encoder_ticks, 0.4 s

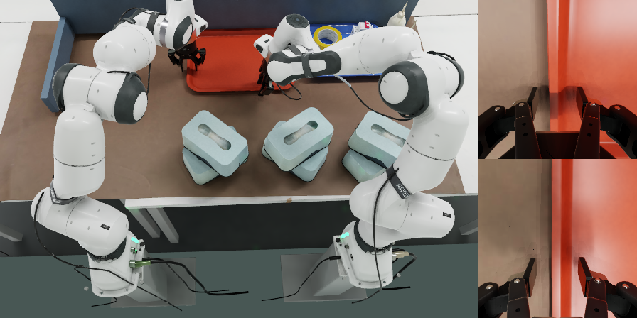R joints -18 30 46 -115 -12 144 -57, 552 -90 22, 0 27 -96, 100 1 1, 50. L joints -27 34 3 -90 -1 125 -20, 656 180 19, -1 1 -100, 1 -100 -1, 50. Camera -292 11 1175, 43 -1 -90, -2 -100 0
1844,2394,2567,745,1906,3687,1399,50,1741,2435,2078,1029,2039,3469,1815,50

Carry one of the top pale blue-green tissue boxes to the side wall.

1820,2333,2597,739,1956,3644,1388,50,1741,2393,2076,1022,2043,3435,1838,50
